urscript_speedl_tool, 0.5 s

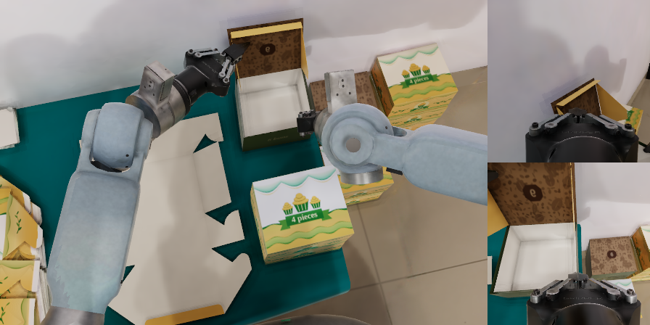R 124 987 428, -10 87 48, 99 3 15, 2. L 5 883 514, 63 34 70, 74 0 -67, 0. Camera 1401, 0 95 32, 100 0 0

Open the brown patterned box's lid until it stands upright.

speedl(in_tool([0.000, 0.000, 0.000, 0.00, 0.00, 0.00]), a=5) # right
rq_move(254) # right
speedl(in_tool([0.002, 0.005, -0.104, 0.00, 0.00, 0.00]), a=5) # left
rq_move(255) # left
